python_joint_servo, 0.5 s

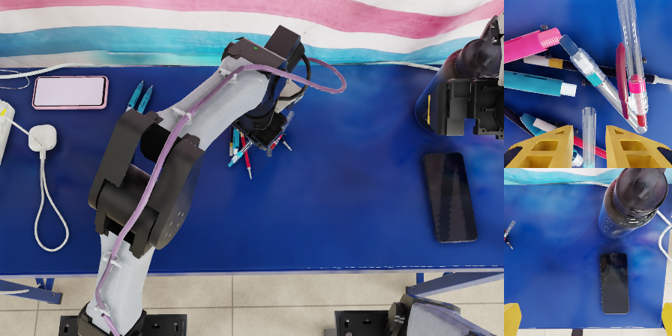R joints -13 76 97 -84 -6 -12, 267 -275 302, 46 -1 -89, 0 -100 1, 93. L joints -32 124 96 -60 0 10, 352 2 30, 2 -2 -100, -68 -73 0, 18. Camera 1 25 847, 33 -2 -94, -2 -100 1
right.servo_j([-0.227, 1.328, 1.698, -1.471, -0.099, -0.210])
right.gripper.move(0.093)
left.servo_j([-0.566, 2.167, 1.671, -1.043, 0.007, 0.175])
left.gripper.move(0.018)

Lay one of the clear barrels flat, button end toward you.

left.servo_j([-0.566, 2.163, 1.607, -0.962, 0.004, 0.171])
left.gripper.move(0.017)
